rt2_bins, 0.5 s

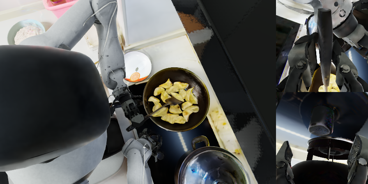R 294 -113 67, 39 11 -91, -57 81 -15, 94. L 239 -38 225, 14 -99 0, -39 -6 -92, 18. Camera 217 -107 1026, 9 26 -96, 95 -32 0

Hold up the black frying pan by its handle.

0 128 128 128 128 128 128 55 128 128 128 127 128 127 185
